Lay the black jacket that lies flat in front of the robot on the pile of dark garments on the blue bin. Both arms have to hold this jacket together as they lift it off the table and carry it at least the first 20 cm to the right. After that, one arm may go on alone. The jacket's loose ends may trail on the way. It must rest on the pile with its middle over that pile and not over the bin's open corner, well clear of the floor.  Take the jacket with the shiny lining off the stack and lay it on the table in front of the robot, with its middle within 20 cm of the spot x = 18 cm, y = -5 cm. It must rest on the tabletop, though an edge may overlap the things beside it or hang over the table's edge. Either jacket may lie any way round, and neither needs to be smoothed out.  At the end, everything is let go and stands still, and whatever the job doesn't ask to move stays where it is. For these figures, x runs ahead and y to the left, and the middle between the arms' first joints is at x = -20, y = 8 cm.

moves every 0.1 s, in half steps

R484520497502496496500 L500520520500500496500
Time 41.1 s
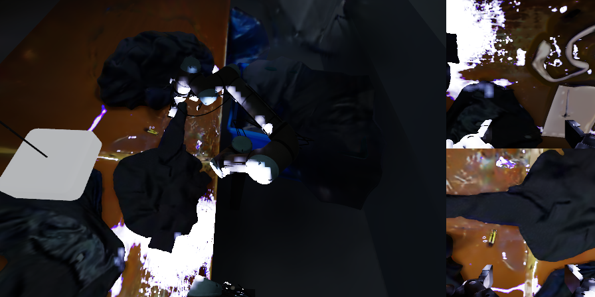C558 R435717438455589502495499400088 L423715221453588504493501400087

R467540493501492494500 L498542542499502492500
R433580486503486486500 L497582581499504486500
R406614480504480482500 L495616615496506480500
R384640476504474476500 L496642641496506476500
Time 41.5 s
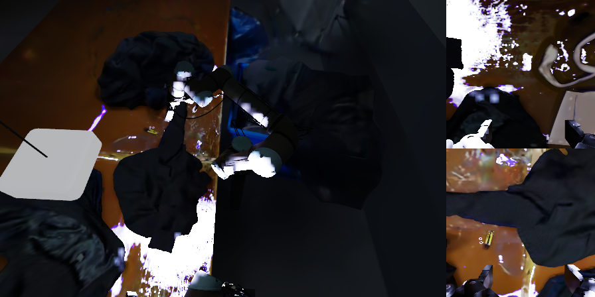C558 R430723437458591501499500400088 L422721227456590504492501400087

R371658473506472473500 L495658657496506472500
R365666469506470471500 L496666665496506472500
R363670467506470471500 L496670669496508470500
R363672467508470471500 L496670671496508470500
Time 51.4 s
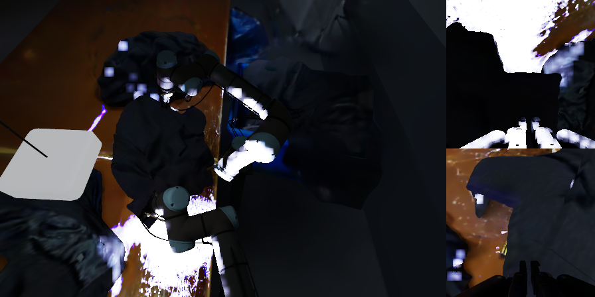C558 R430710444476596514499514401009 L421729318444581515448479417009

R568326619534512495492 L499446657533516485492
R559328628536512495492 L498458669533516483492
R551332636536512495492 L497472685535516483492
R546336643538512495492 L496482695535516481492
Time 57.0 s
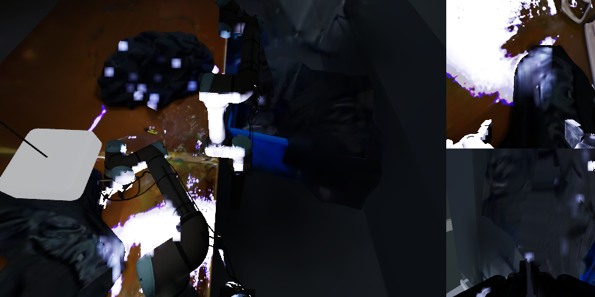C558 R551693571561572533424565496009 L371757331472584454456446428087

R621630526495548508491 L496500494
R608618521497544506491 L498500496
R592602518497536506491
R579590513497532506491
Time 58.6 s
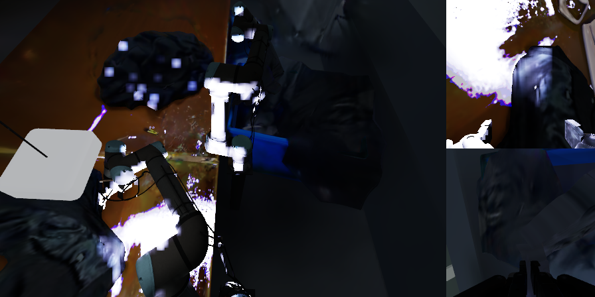C558 R572716575564576513423562517009 L371758330472583453456445429087

hold
R510500495500502498492
R521500492
R543500486502504496492
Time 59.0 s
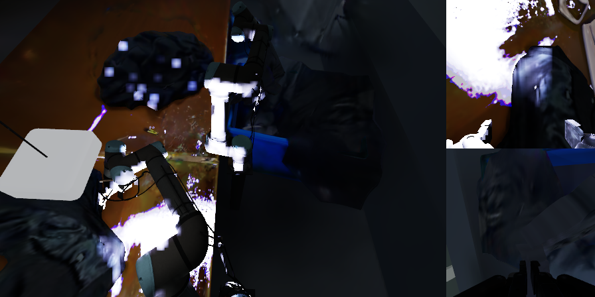C558 R573716575564576512423562517009 L371758330472583453456445429087

R562500479501504494492
R584500471501506492491
R601498465501506490492
R623496458501508488492
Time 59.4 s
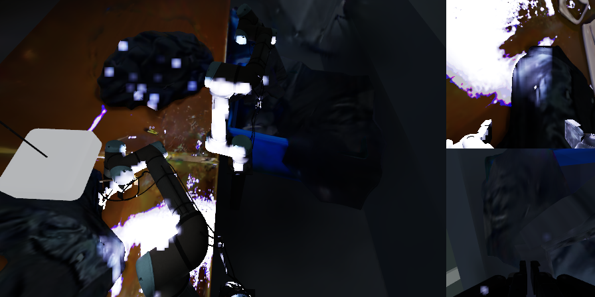C558 R582717572566574511425564519009 L371758330472583453456445429087

R641496452501510488492
R656494447503512486492
R668494442503512486492
R676494439503514484492
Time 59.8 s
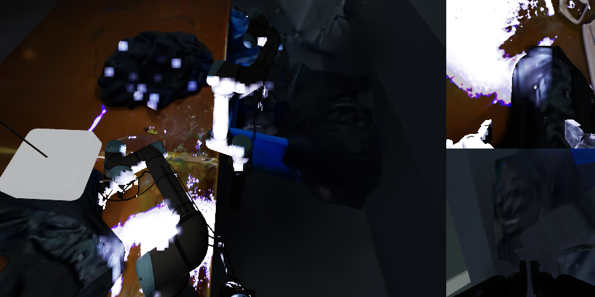C558 R600718567570571508429567522009 L371758330472583453456445429087

R681492437503514484492
R683494437502514482492
R683498437502514482492
R684502439502514482492
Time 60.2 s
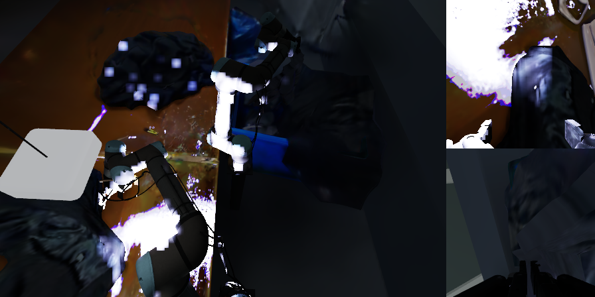C558 R622717560575566505436572527009 L371757330472583453456445429087

R683504437502514482491
R683508437501516482492
R683512437501516484492
R681520437499516490492
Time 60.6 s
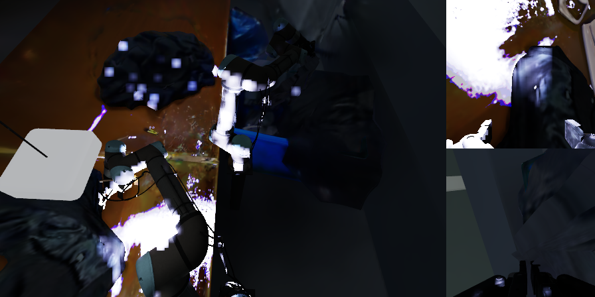C558 R644719552579561500442575531009 L371757330472583453456445429087

R681524437500518496492
R680532439500518502492
R678540439500520506492
R674552441501520508492
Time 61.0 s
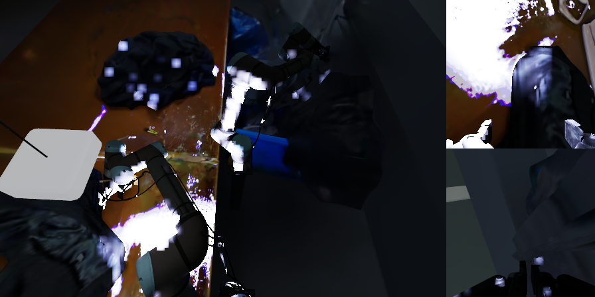C558 R665723545579561494445575535009 L371757330472583453456445429087

R670564442499522508492
R664576442499520510492
R658586445499520512491
R652598445497520516491
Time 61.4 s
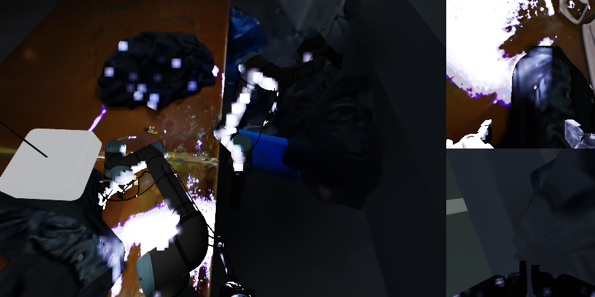C558 R683731540576564488445573539009 L371757330472583453456445429087

R648606448498518518491
R640616450496516522491
R637622453496516522491
R629630455496514522490
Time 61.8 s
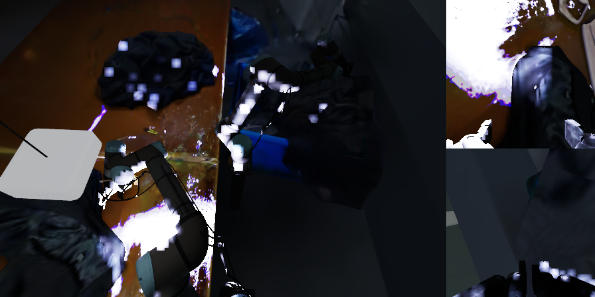C558 R702746533568570481441569543010 L371757330472583453456445429087

R623636456496514524490
R615644458496514522490
R609648461496514522490
R599656464496512524490
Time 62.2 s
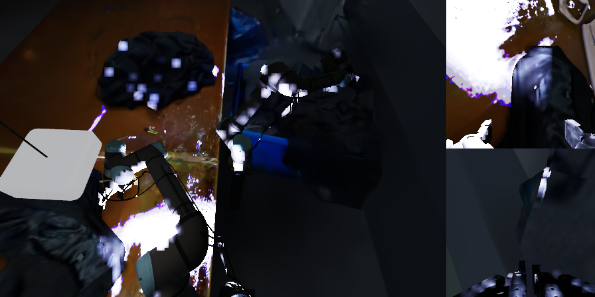C558 R717763528560576476438564545011 L371757330472583453456445429087

R594660468498512524490
R578680471498508528490
R574678474498508526490
R566678476500508526490
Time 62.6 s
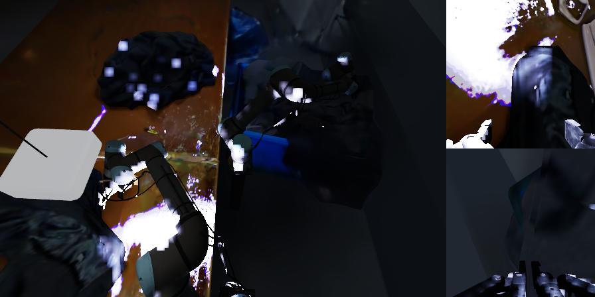C558 R727783525550582473433557547010 L371757330472583453456445429087

R560678477500506524490
R553674482500506524490
R547668484500506522490
R541650485500504520490
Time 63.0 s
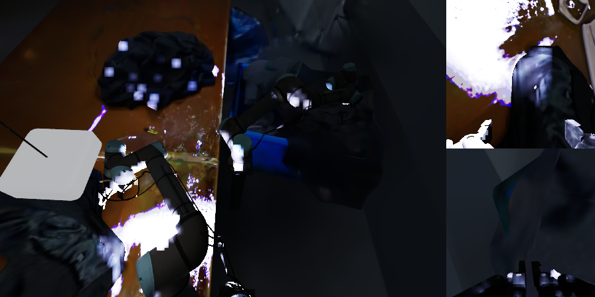C558 R734805522541587472429550549011 L371757330472583453456445429087

R537634487501504518490
R531614487501504514490
R527596490501504512490
R521578492501502510490
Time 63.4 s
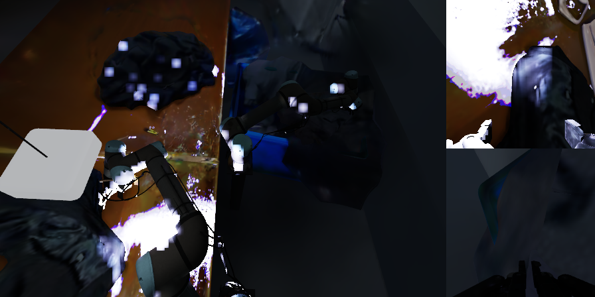C558 R738819521535589472426545551011 L371757330472583453456445429087

R518564495501502508490
R514544495
R508528497
R504514498
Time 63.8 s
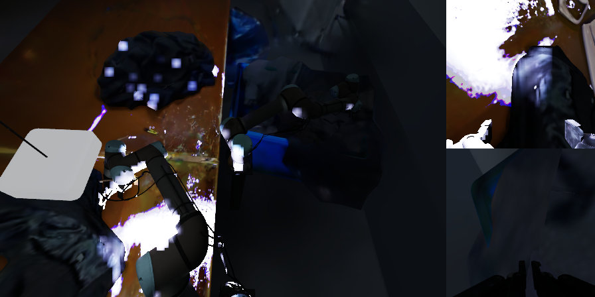C558 R740826520532590472425542551011 L371757330472583453456445429087

R502506500
hold
hold
hold
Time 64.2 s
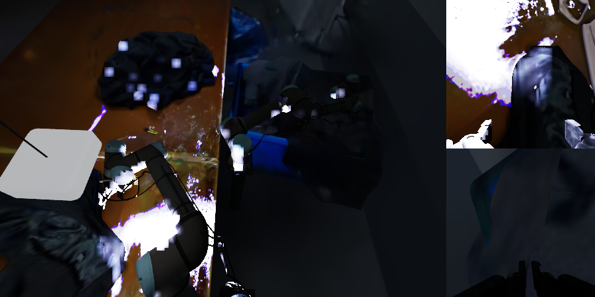C558 R740826520532590472425542551011 L371757330472583453456445429087

hold
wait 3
R500498500498500500540 L491524489
R500498500498500500540 L482548477
R498492502500500500540 L466594453500498500500
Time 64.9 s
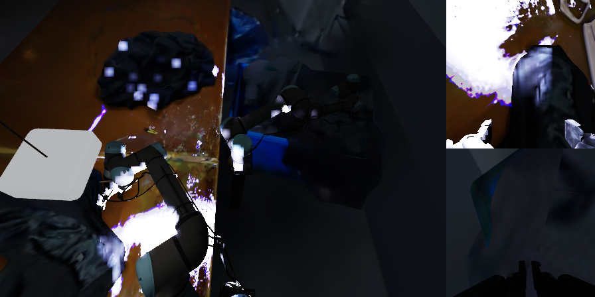C558 R740826520532590471425542551017 L370760330472584453456445429087

R496488504500500500540 L452632432
R485464513500500500540 L443662416502496500500
R478438520500500500540 L438682405
R455390534500500500537 L440678407
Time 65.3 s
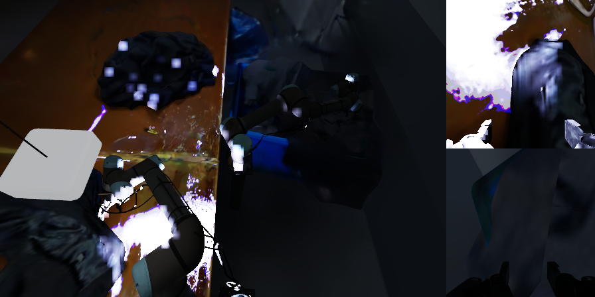C558 R739824521531590471425542551051 L364774322472584453457446428087

R434352546500500500537 L443668412500496500500
R406330550504500504525 L452642424
R382320552509500507510 L461620437
R362320552513500511500 L470594450
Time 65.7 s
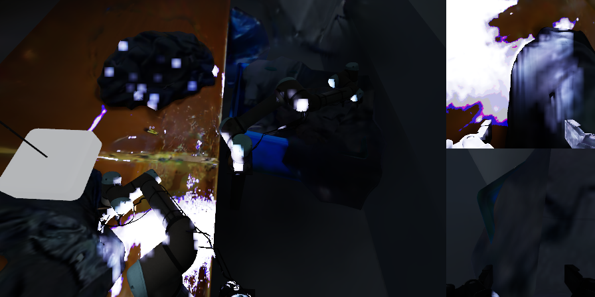C558 R729805527530591472425541551087 L357795312473584453458446427087

R348324549517500515500 L477574462
R337328548517502515500 L484550473
R331330546517502517500 L491532483
R329332544517502517500 L495520488
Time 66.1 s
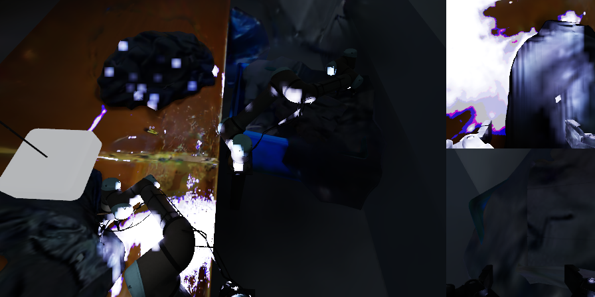C558 R710784532524595478422532554087 L355801309473584453458446427087

R329334544517500517500 L497512492
R329334542517500517500 L500506496
R327334542517500517500
R339346539515500515500
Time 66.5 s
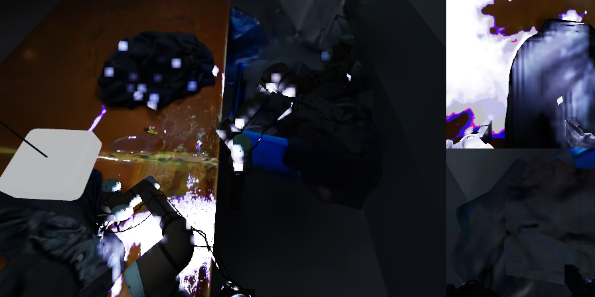C558 R690765538517597485420523556087 L355803308473584453458446427087

R351358537515500513500
R376382530513502511500
R400402524511502509500
R431432516507502507500
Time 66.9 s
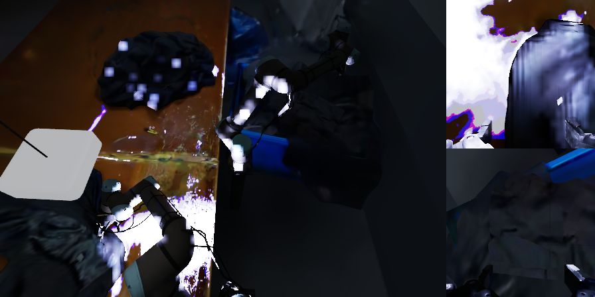C558 R675750542512599490420516557087 L355803307473584452458445427087

R457456510504500504500
R476472506
R488484503
R494490502
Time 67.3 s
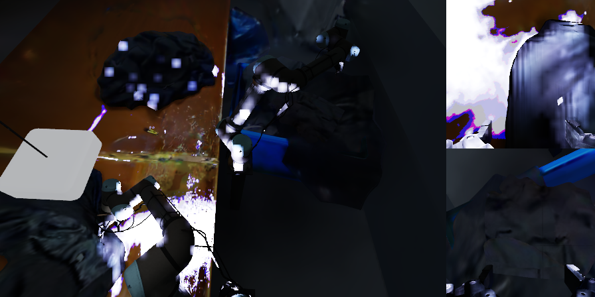C558 R671747542511599491419514557087 L355803308473584452458445427087

R496492502
R496494500
R498496500
hold
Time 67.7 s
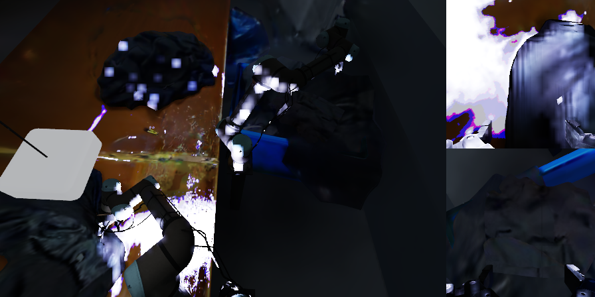C558 R670746543511599491419514557087 L355802308473584453458445427087

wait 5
L500502498
L500504496
L498506494
L498506494
L498508494
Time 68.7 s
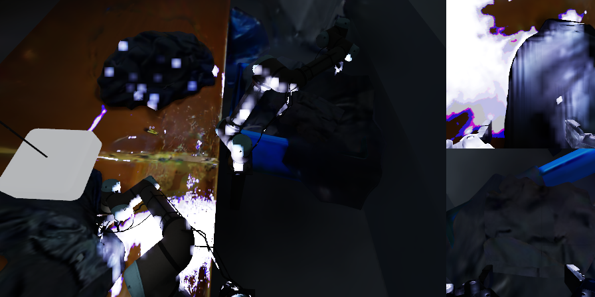C558 R670746543511599491419514557087 L354802308473584453458446427087

L500508494
L500510494
L500508496
L500510496
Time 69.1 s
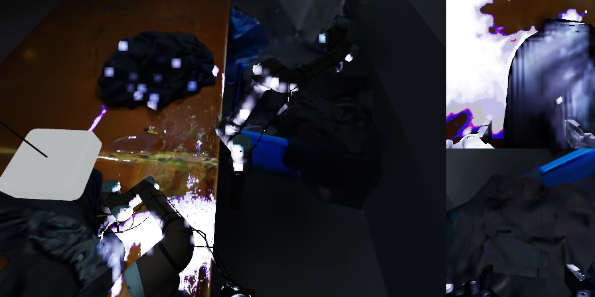C558 R670746543511599491419514557087 L354803307473584453459446427087

L498510494
L498512494
L500512494
L500512494
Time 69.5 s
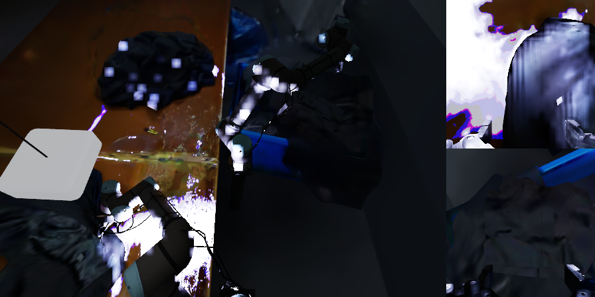C558 R670746543511599491419514557087 L354803307473584453459446427087

L500512494
L500512494
L500510494
L498512494
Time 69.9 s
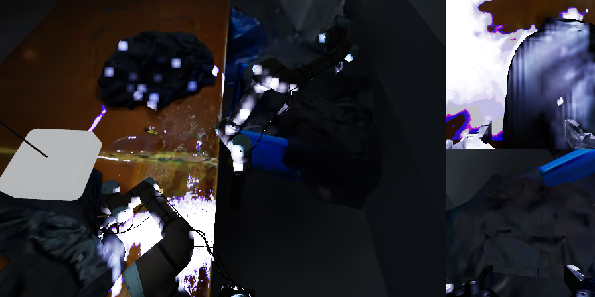C558 R670746543511599491419514557087 L354804306473584453459446427087

L498512494
L498512494
L500512494
L500512494
